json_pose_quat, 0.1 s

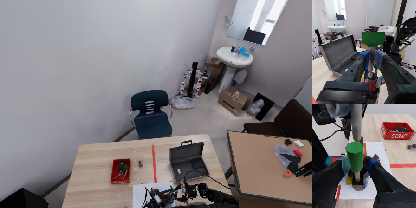R 168 -84 168, 0 97 -24, 100 0 0, 24. L 167 -73 246, 52 -84 17, -85 -52 0, 9. Camera -103 26 1256, 70 -5 -71, -8 -100 -1
{"right": {"position": [0.168, -0.084, 0.168], "rotation": [0.436, -0.558, -0.557, -0.434], "gripper": 0.024}, "left": {"position": [0.167, -0.073, 0.246], "rotation": [0.374, 0.562, -0.313, 0.668], "gripper": 0.009}}

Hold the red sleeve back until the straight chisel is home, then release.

{"right": {"position": [0.168, -0.084, 0.169], "rotation": [0.436, -0.559, -0.557, -0.434], "gripper": 0.010}, "left": {"position": [0.167, -0.074, 0.239], "rotation": [0.376, 0.558, -0.316, 0.669], "gripper": 0.000}}
